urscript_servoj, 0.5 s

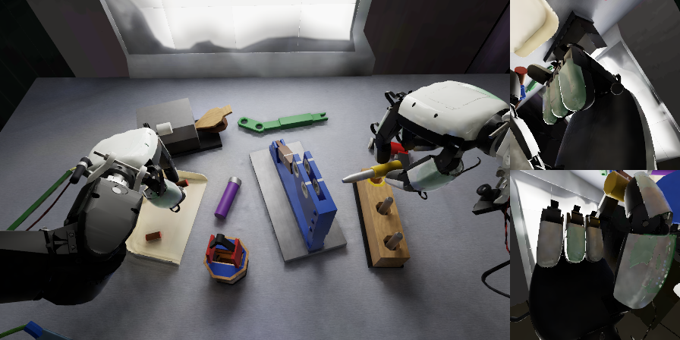R joints -38 -43 45 39 30 -85, 414 -147 135, -9 79 -60, -97 -21 -13, 14, tips 47 91 67, 47 51 70, 23 73 8, 36 71 -7, 49 71 -22. L joints 45 -61 48 -76 -64 96, 442 175 65, 31 -61 -73, 93 37 9, 10, tips 29 -91 73, 28 -53 75, 18 -73 13, 35 -70 1, 50 -70 -13. Camera 166 30 500, 57 2 -82, -2 -100 -4
servoj([-0.6577, -0.7588, 0.7809, 0.6778, 0.5169, -1.4813]) # right
rq_move(217) # right
set_thumb([0.047, 0.091, 0.067]) # right
set_index([0.047, 0.051, 0.070]) # right
set_middle([0.023, 0.073, 0.008]) # right
set_ring([0.036, 0.071, -0.007]) # right
set_little([0.049, 0.071, -0.022]) # right
servoj([0.7785, -1.0703, 0.8291, -1.3296, -1.1247, 1.6826]) # left
rq_move(227) # left
set_thumb([0.029, -0.091, 0.073]) # left
set_index([0.028, -0.053, 0.075]) # left
set_middle([0.018, -0.073, 0.013]) # left
set_ring([0.035, -0.070, 0.001]) # left
set_little([0.050, -0.070, -0.013]) # left

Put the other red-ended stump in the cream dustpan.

rq_move(255) # right
set_thumb([0.047, 0.092, 0.067]) # right
servoj([0.8830, -1.0693, 0.8785, -1.2215, -1.1418, 1.5930]) # left
rq_move(255) # left
